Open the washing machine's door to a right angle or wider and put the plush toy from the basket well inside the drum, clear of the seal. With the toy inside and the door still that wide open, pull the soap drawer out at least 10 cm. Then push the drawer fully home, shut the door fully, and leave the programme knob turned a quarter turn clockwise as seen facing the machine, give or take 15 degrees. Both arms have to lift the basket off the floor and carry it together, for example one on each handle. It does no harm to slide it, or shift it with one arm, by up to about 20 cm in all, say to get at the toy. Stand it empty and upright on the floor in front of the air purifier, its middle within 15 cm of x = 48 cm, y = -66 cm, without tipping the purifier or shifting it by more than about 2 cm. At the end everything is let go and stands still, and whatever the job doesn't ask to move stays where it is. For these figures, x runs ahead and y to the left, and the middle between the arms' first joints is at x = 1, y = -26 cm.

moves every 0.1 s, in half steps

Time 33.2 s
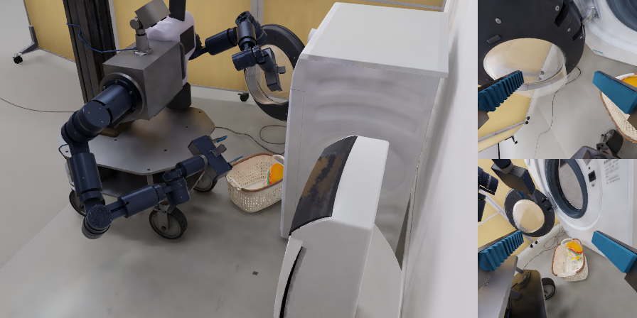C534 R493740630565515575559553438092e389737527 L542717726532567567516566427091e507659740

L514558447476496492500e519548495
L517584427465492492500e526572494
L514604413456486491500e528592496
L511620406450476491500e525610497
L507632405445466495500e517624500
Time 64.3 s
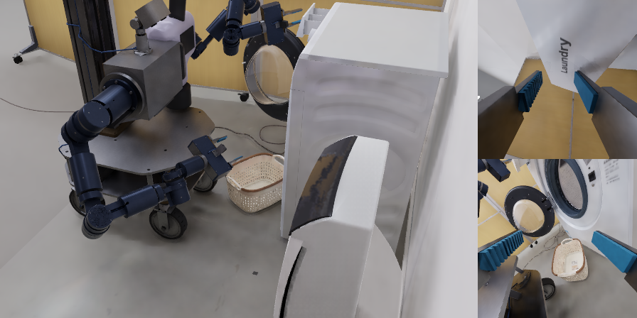C534 R493740630565515575559553438092e389737527 L566651744594483529517598504042e502638785

L524500489
L525500488
L526502490
L524502491
L522500490
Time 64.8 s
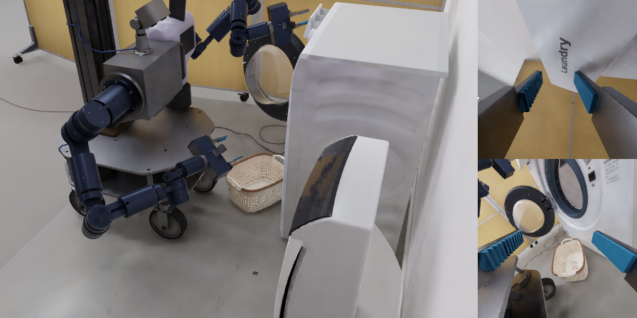C534 R493740630565515575559553438092e389737527 L573651742594483529517599504042e503639783

L524500491
L524502491
L524502491
L526500490
L525500488
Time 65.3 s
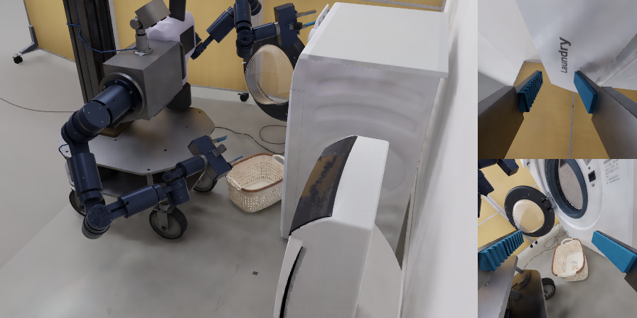C534 R493740630565515575559553438092e389737527 L580651739594483529517599504042e504640781

L525502488
L522502490
L515500494
L511500496
L507500497
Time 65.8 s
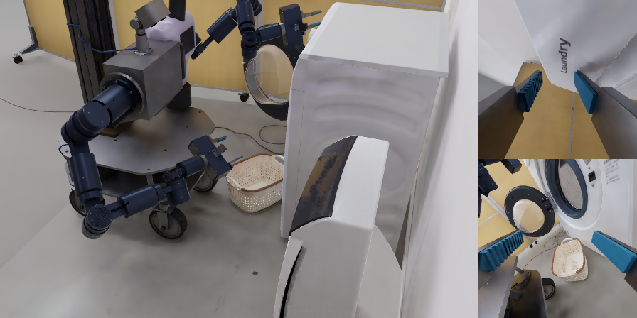C534 R493740630565515575559553438092e389737527 L584651737594483529517599504042e505641779

L506500498
L506500498
L506500498
L507502497
L507502495
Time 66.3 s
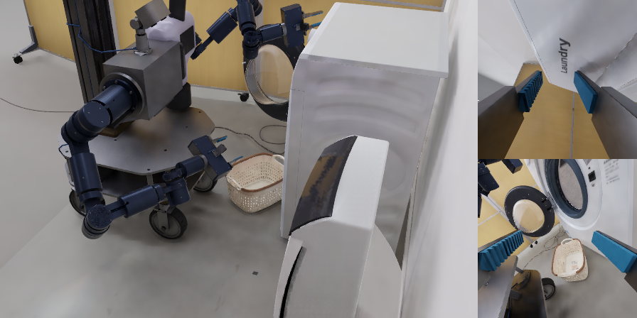C534 R493740630565515575559553438092e389737527 L585651737594483529517598505041e505641779

L505500496
L504500499
L506502498
L504500499
L496500501
L489500504
L484500504
L485500506
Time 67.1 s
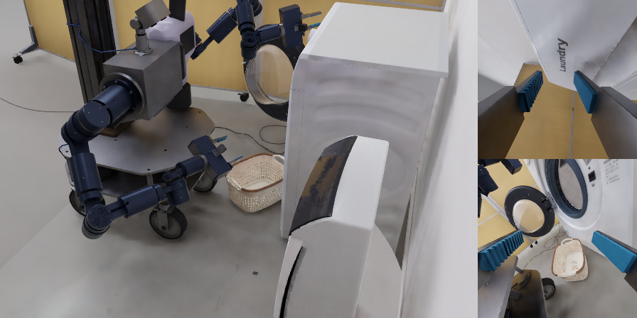C534 R493740630565515575559553438092e389737527 L584652737594483528516599505041e505641779

L487500505
L489500504
L491500504
L491500504
L491500505
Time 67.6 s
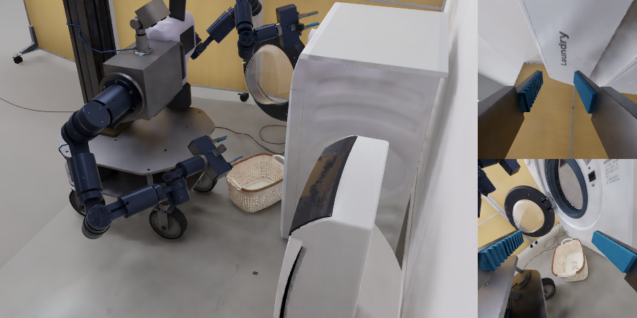C534 R493740630565515575559553438092e389737527 L581652738594483528516599505041e505640780

L493500505
L494500500500500500540
L494502496500500500540
L496504495500500500533
L497502497500500500512
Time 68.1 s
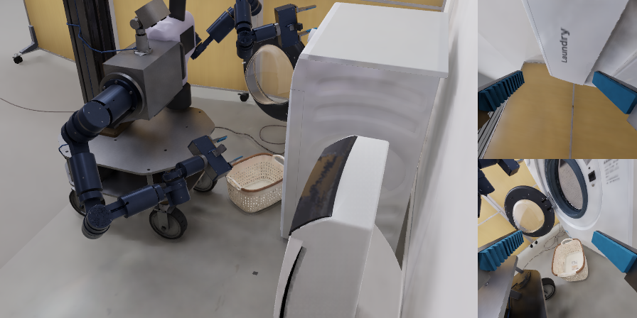C534 R493740630565515575559553438092e389737527 L579652738594483528517598505092e505640780

L495502498
L497502497
L497502497
L497502497e506508500
L497502497e506508500
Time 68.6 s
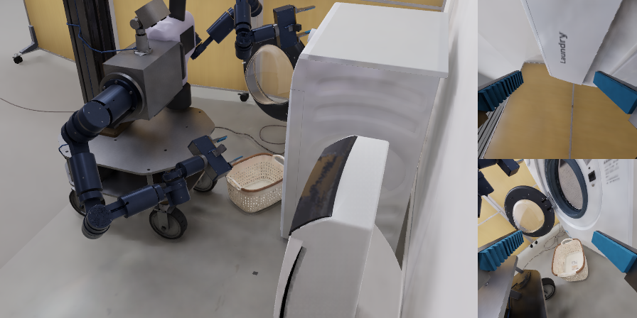C534 R493740630565515575559553438092e389737527 L578652737594483528516599505093e505641779

L497504497
L497502499
L497502499
L497502497
L497502497
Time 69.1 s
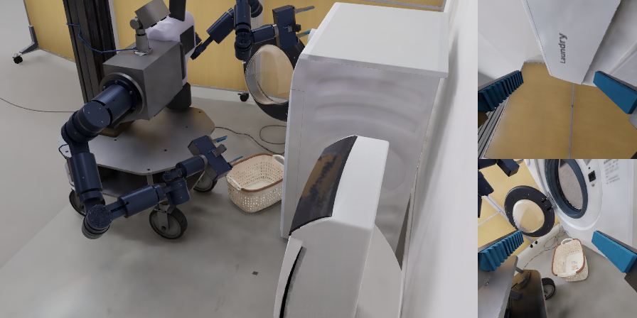C534 R493740630565515575559553438092e389737527 L577652737594483529517598505093e505641779

hold
hold
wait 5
L502500506501498502500e500500500
L514502525498490507500e498498505
L527504549494482513500e497498514
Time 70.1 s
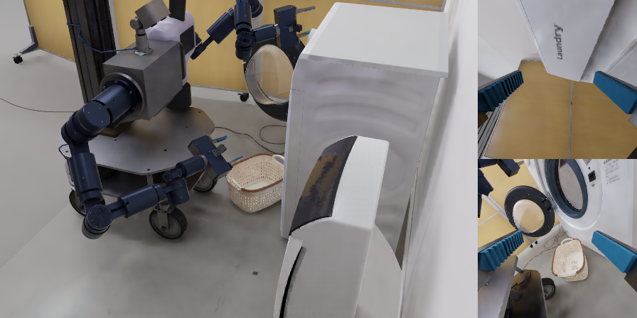C534 R493740630565515575559553438092e389737527 L579653741593487534512599505093e505641780

L535510570491478521500e494498524
L541516589487474527500e492498531
L540522600481472533500e492498535
L535532602474474538500e491498538
L529540598466478539500e488500541
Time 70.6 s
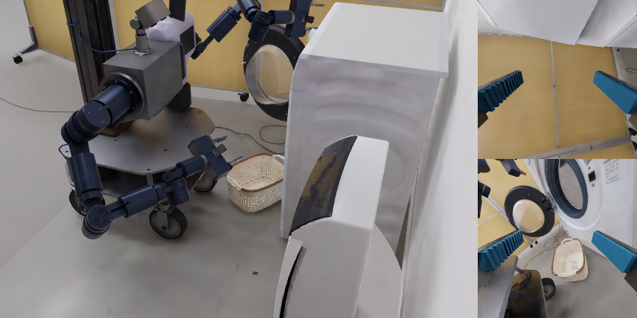C534 R493740630565515575559553438092e389737527 L589660766581522554482598487093e503641788

L523546588457484540500e489500543
L516546569450490538500e487502544
L512540549446496533500e486504542
L511532530444502528500e488506541
L511518513441506520500e487506539
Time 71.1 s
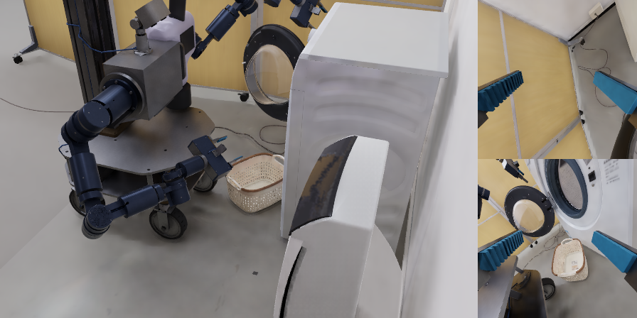C534 R493740630565515575559553438092e389737527 L594671780564569534455569444093e500641800

L513504499443508513500e486506537
L512488493446510505500e487508533
L512478491453510501500e488508530
L510474494463510497500e490506523
L509476496471506496500e494506517
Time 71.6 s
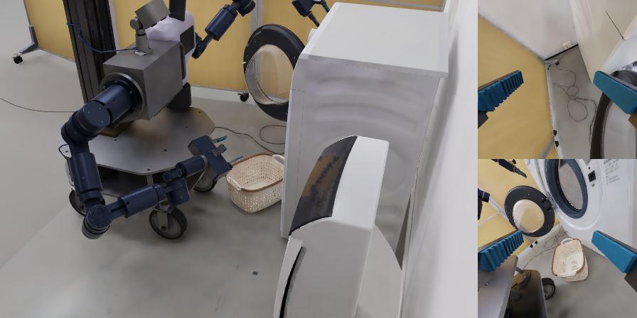C534 R493740630565515575559553438092e389737527 L597667779562578496447539425093e497643807

L506484498482504498500e498502507
L502494499e500500500
hold
hold
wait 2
L488540509494504513500e505514509
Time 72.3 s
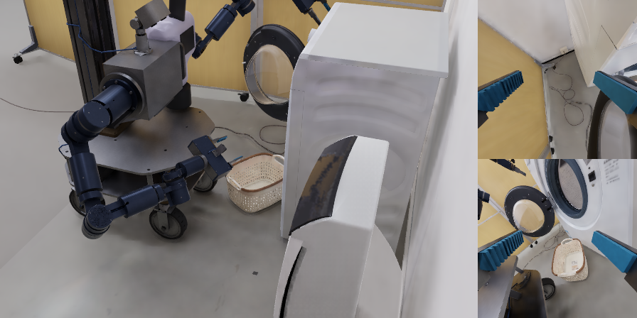C534 R493740630565515575559553438092e389737527 L597667778562578489444533424093e497645809

L460622524478518538500e517550532
L432664530466530551500e519578550
L439622521467524538500e511564541
L473548508484508515500e503528518
L496508501
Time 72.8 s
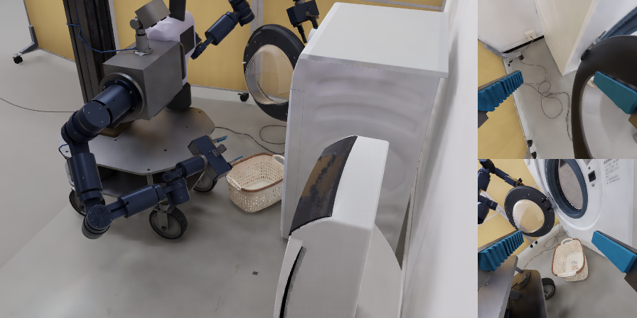C534 R493740630565515575559553438092e389737527 L586693784534587464428499431093e499657818

hold
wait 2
L489498498
L477498496499498498500
L473498497
L474498499497496499500
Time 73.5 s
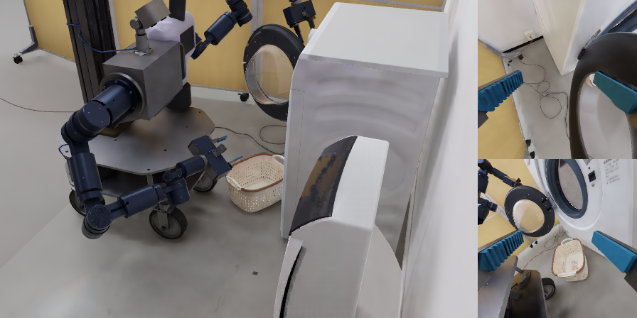C534 R493740630565515575559553438092e389737527 L581692783535586464428500430093e496659823

L474498499
L473498497499498496500
L473498497499496496500
L480498499
L481500494499498498500
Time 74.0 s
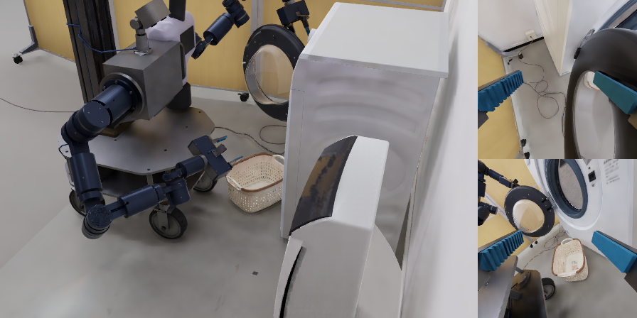C534 R493740630565515575559553438092e389737527 L575692782538585464431500428092e491663829

L476500492497498499500
L473498491497498499500
L475498490499496498500
L476500492499498496500
L474500493
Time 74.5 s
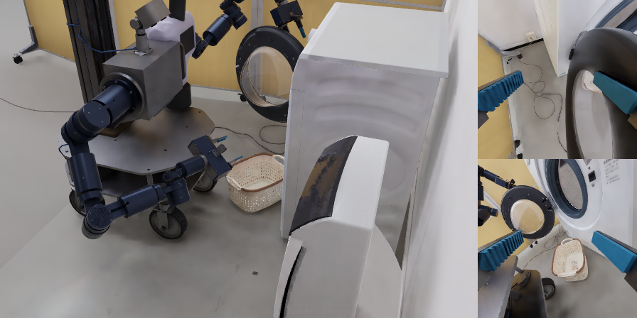C534 R493740630565515575559553438092e389737527 L568691779541583463434499425092e488667833

L476500492499500498500
L480500493
L481500490499498498500
L478500487
L477500485501500497500
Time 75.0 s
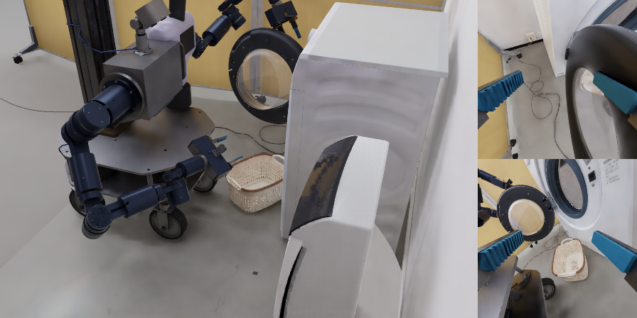C534 R493740630565515575559553438092e389737527 L563691776544582463437499423092e486670836

L477500485499498496500
L477500485
L500500500500500500500
L500500500500500500500
L495498498
